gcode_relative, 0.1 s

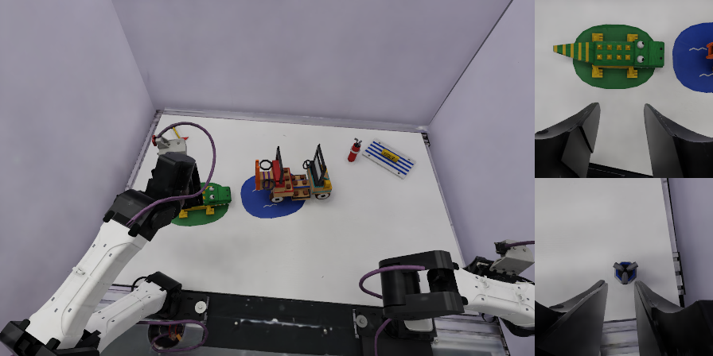R 114 -461 154, 81 -9 -58, -13 -99 -2, 27. L 236 270 239, 75 14 -65, 22 -97 4, 50. Camera -135 50 882, 56 2 -83, 7 -100 3

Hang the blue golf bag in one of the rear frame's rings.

T1 G91 G1 X0.7 Y-0.1 Z-3.0 A0.1 B0.0 C-0.1 S27.2
